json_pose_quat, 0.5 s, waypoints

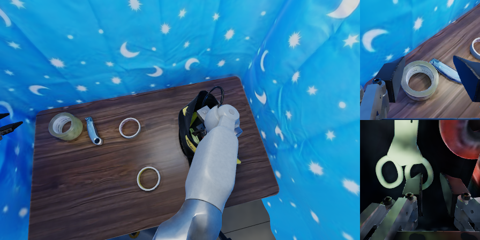R 604 -382 14, -8 -4 -100, 59 -81 -1, 23. L 590 272 267, 72 -31 -62, -39 -92 0, 60. Camera 454 -267 758, 34 3 -94, 9 -100 0
{"right": {"position": [0.604, -0.382, 0.014], "rotation": [0.006, 0.950, 0.309, -0.042], "gripper": 0.023}, "left": {"position": [0.590, 0.272, 0.267], "rotation": [0.089, 0.881, -0.179, 0.429], "gripper": 0.060}}

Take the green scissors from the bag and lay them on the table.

{"right": {"rotation": [0.002, 0.950, 0.308, -0.041], "gripper": 0.000}, "left": {"position": [0.591, 0.273, 0.267]}}
